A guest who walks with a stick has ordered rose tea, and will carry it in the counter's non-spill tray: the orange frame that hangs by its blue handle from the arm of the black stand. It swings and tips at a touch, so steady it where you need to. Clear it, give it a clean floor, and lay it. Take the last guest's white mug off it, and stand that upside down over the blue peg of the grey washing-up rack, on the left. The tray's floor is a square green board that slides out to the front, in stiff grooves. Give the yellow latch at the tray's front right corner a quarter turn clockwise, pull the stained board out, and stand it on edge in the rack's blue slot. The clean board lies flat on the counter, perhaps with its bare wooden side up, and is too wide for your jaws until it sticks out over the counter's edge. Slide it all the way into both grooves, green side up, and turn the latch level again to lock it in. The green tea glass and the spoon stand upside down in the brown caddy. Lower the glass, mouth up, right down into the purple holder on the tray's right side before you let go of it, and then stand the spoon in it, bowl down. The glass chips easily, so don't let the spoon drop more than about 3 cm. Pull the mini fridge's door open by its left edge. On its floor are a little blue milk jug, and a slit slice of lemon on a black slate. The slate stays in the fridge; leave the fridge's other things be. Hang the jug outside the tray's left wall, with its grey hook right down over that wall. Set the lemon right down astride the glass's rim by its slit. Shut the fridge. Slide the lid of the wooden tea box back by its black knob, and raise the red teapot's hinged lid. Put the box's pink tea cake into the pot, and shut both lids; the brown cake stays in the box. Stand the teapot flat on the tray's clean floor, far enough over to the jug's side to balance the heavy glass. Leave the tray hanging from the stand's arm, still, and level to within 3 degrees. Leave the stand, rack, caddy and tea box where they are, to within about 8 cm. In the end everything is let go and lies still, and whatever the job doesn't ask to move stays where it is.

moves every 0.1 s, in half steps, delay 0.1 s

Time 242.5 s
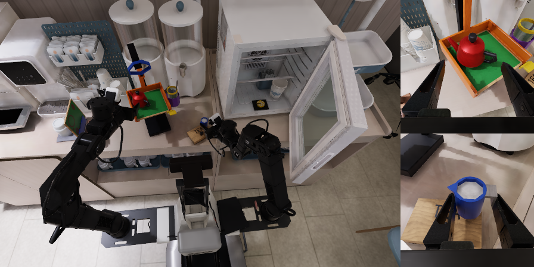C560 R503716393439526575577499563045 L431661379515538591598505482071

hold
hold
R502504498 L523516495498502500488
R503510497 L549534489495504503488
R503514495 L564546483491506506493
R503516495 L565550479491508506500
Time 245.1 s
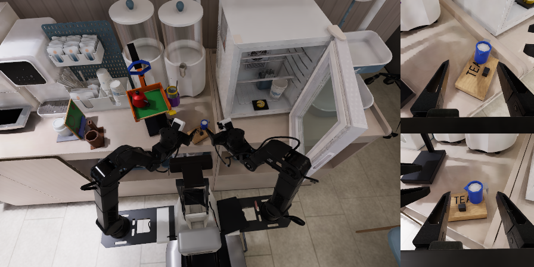C560 R512698376448525582585514550059 L488704377550530581585499448060

R555462518504502499500 L547558526512516491500
R570478535503502497500 L547556526514516491500
R571490541505504495500 L527538519507510496500
R570496546505506493500 L506516509
R568506548502506491500 L497494505
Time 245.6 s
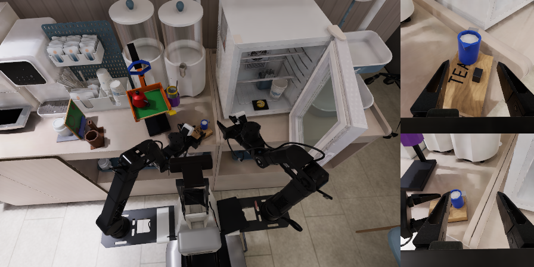C560 R525691381450523583587512549059 L498717381561523576578499438060

R546504532503506495500 L498490502
R545510535499514496500 L498492502
R548514540497516495500 L498492502
R561520552494520493500 L498494502
R541512534497514497500
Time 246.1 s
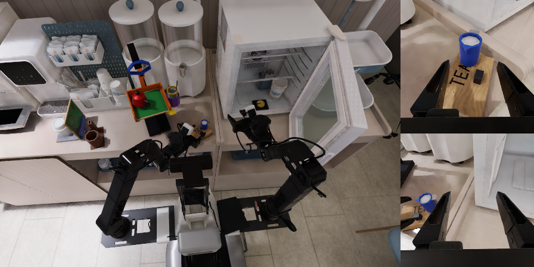C560 R538694390458526587591508541059 L498716382561522576578500438060

R539514534495520497500
R548520540493528497500
R544520539493526497500
R544522541491528498500
R550524546491534498500
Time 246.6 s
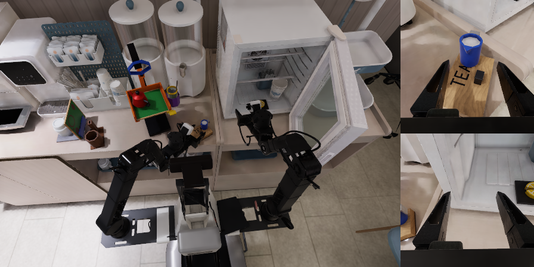C560 R548698399476531592597508523059 L498716382561522576578500438060

R554526547491538498500
R551528542491538496500
R549526536493540495500
R548524530493538497500
R529516518495522497500
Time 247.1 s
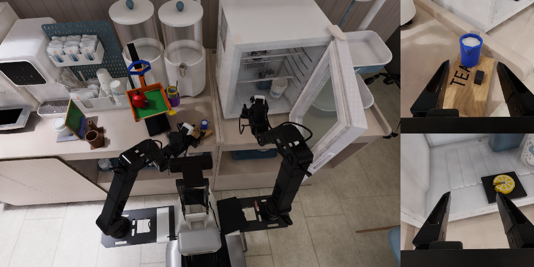C560 R561704408508538592599506489059 L498716382561522576578500438060

R524512515497520497500
R530512514499524496500
R528514514497522497500
R518510508497514497500
R516506507500512498500
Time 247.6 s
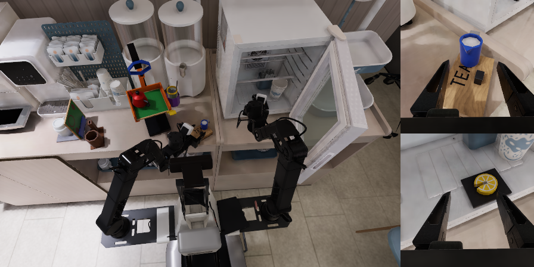C560 R567707411525540588596503471059 L498716382561522576578500438060

R518506506500514498500
R517508504499514496500
R515506505499512496500
R515506505500512498500
R515506505500512498500
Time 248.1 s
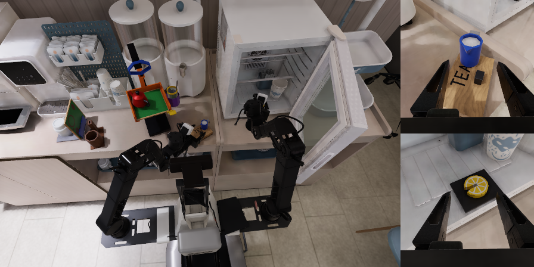C560 R571708412535539585592501461059 L498716382561522576578500438060

R511504504500510498500
R505502503
hold
hold
hold
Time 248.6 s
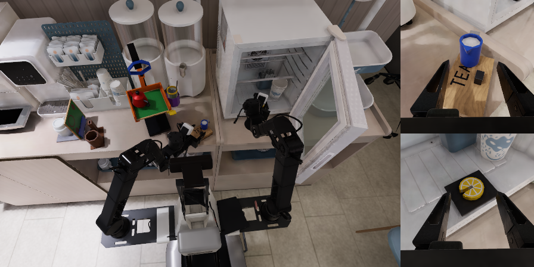C560 R572709413540539583590501456059 L498716382561522576578500438060

hold
R508512517 L509506512
R513524532 L518510525
R518528535 L524516532
R515524529 L524524533
R512516524 L524522533
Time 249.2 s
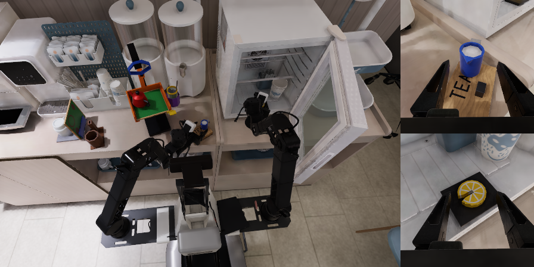C560 R575713418541539582589500455059 L501716387561520577578500438060

R511514522 L522520534
R507508515500500500460 L513514522500502500460
R503502505500500500460 L506510509500502500460
R500498502500500500460 L500508502498500500460
R500498500500500500461 L500508500498500502467
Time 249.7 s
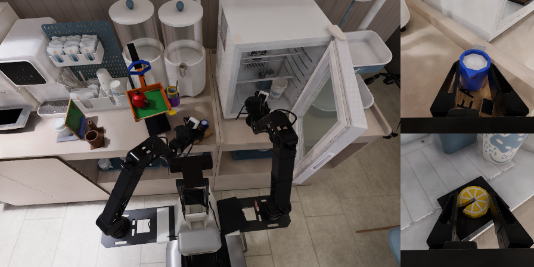C560 R576715421541539582589500455040 L504718392562520576578500437034

R500498500500500500461 L500506500498500500467
R498498500500498500461 L500506500498500500467
L500506498
L500506498
L500504498
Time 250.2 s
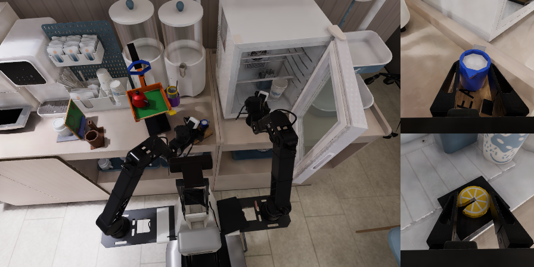C560 R576715421541539582589500455040 L504718392562520576578500437034

L500504500
R499482496 L500476498
R496464491 L500450498
R486452473 L501424494502506498490
R476450456 L502402491506510492490
R469458446 L498400490506510492490
R468466442 L495404487506512492490
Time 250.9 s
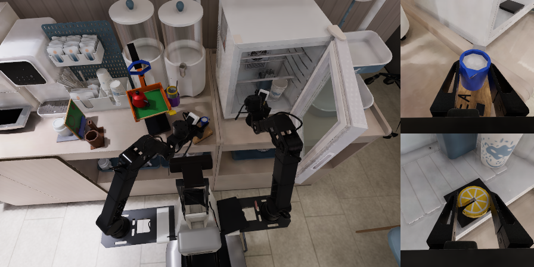C560 R574708416540539583590500456040 L504708390565522573575499434034

R468468440 L494406483506514492490
R465466438 L492408481506512492490
R478476458 L493432487506508492490
R490488482 L492432483507508494490
R499498494 L491428477505510495490
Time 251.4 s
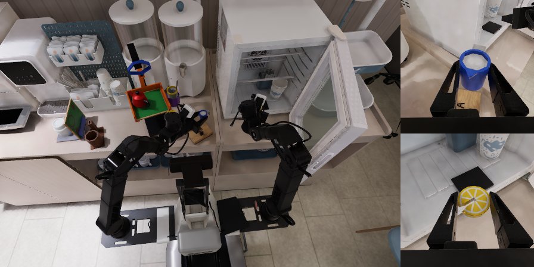C560 R567700404540539583590501457040 L503692386573518566568497426034

R501504496 L487412472506512492490
L490424482508508492490
L487434478507508494490
L485434469505512495490
L481420463505512495490
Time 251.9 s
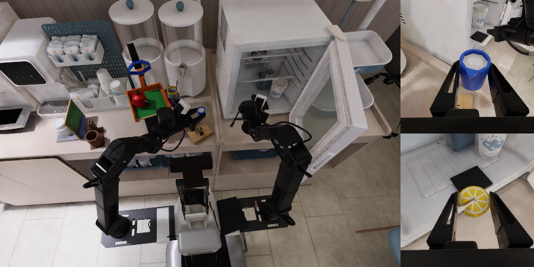C560 R567701403540539583590500456040 L501679380579515559560496420034

L486432474507508494490
L483438471507508494490
L479440462507510494490
L473430455507510494490
L480442468507506496490
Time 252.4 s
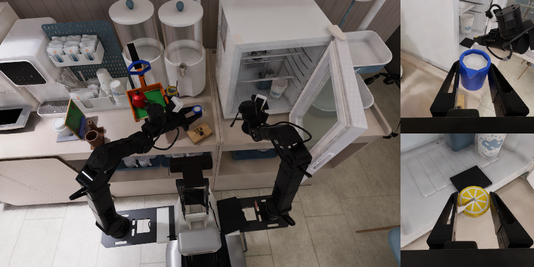C560 R567701403540540583590500456040 L497666372585511552553496415034

L476448468505506497490
L471444464505510495490
L464430457507510494490
L472442469507504494490
L471446472505504495490
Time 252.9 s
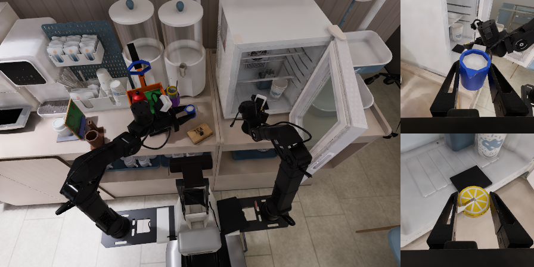C560 R567701403540540583590500456040 L491655364589508546546497411034

L464446469505506495490
L455434465507506494490
L467442473507502494490
L464446477505500495490
L455446475503502493490
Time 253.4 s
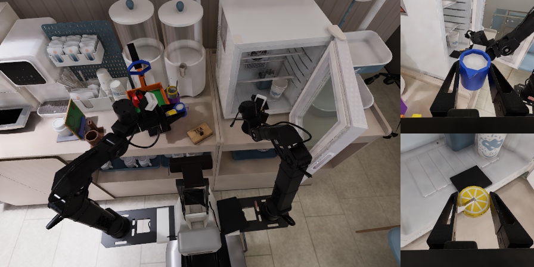C560 R567701403540540583590500456040 L484645358591504542542498409034

L443438474505500493490
L460448478507498494490
L456452486505496495490
L446454488503496493490
L432448491503492493490
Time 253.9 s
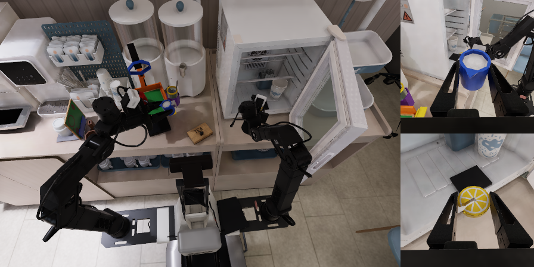C560 R567701403540540583590500456040 L474636354591502542542496409034

L454456488505496495490
L452460497505492495490
L442462505501490496490
L428458510501486494490
L451464503503490495490
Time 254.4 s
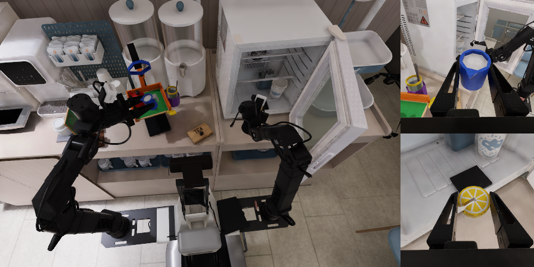C560 R567701403540540583590500456040 L460628355588499547547493412034

L449472501503488497490
L437474502500486498490
L423472505500480498490
L449476501502486498490
L452490507502488500490
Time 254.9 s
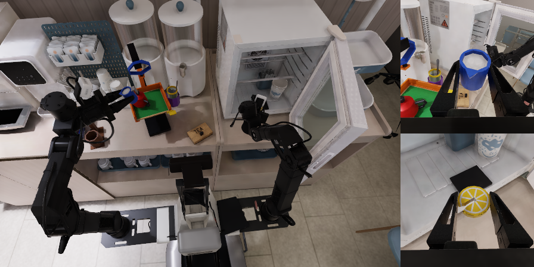C560 R567701403540540583590500456040 L446624357582498557556489418034

L442502515500488502490
L427506523498482502490
L451504517498488502490
L464518521499492504490
L464534529500494508490
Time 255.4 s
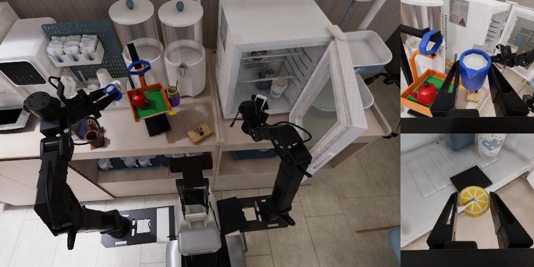C560 R567701403540540583590500456040 L433625361576500565564488424034

L454548539496492509490
L469534528495494503490
L479538525497496505490
L483546526500498508490
L479560535496498509490
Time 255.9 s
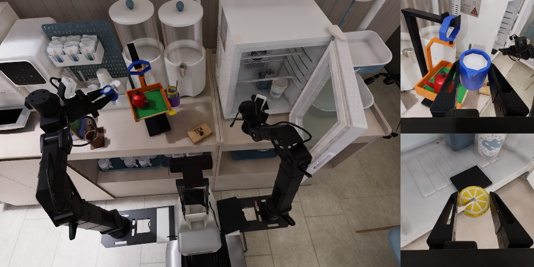C560 R567701403540540583590500456040 L426634368574506567568492427034

L484546528495500505490
L491546525495500505490
L493554524498502511490
L494566528496504511490
L495550522495502505490
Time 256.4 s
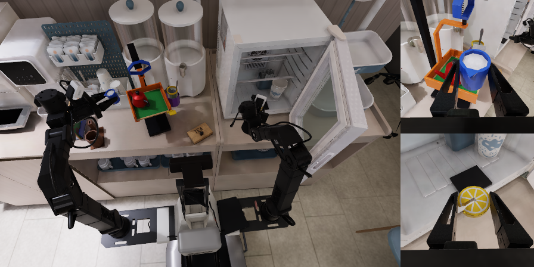C560 R567701403540540583590500456040 L423646375573513567568497427034

L498550517497502505490
L500556516500504508490
L500566518498504509490
L500554516495502505490
L502542510497504505490
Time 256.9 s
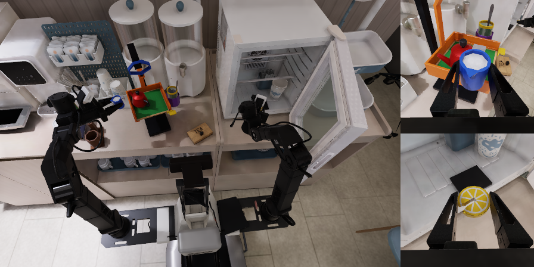C560 R567701403540540583590500456040 L421661380574519565566497425034

L503534505499504506490
L503534505499504506490
L503532503497504505490
L503524503
L503516503
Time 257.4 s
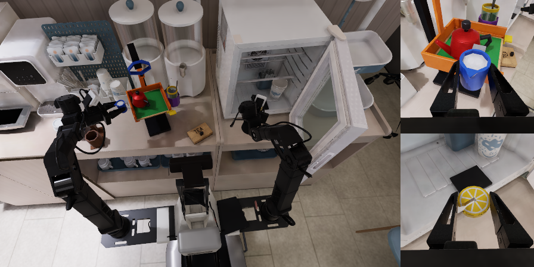C560 R567701403540540583590500456040 L421669382575523562564499423034

L502514502501502504490
L502514502
L502514502
L503514503501502504490
L502510502
